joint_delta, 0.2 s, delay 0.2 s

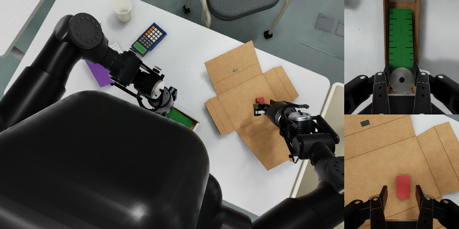R joints 59 -32 -16 60 93 -14 -5, 420 -272 65, 37 24 -90, 53 -85 -1, 49. L joints -77 -1 30 -81 -69 35 6, 243 35 48, -3 -19 -98, -100 10 1, 38. Camera 89 -55 1047, 15 7 -99, 44 -90 0

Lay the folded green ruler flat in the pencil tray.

R496513498465496502479501 L500497503504499497498496
